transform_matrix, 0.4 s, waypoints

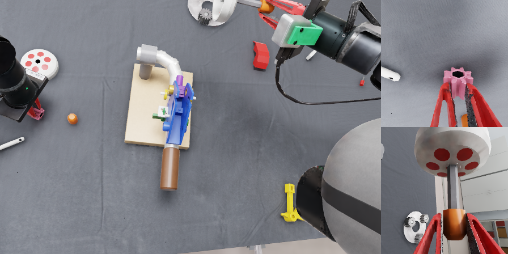R 492 -70 337, 72 60 -34, 49 -9 87, 20. L 423 372 34, -3 -7 -100, 90 -44 0, 12. Camera 153 198 700, 31 -25 -92, -10 -97 24
right matrix: -0.495 0.487 0.720 0.492 0.793 -0.086 0.603 -0.070 0.356 0.869 -0.343 0.337; gripper: 0.020
left matrix: 0.442 0.897 -0.030 0.423 0.894 -0.443 -0.072 0.372 -0.077 0.005 -0.997 0.034; gripper: 0.012

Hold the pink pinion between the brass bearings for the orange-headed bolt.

right matrix: -0.569 0.326 0.755 0.418 0.788 -0.049 0.614 -0.093 0.237 0.944 -0.229 0.212; gripper: 0.000
left matrix: 0.442 0.897 -0.030 0.423 0.894 -0.443 -0.071 0.372 -0.077 0.004 -0.997 0.034; gripper: 0.000
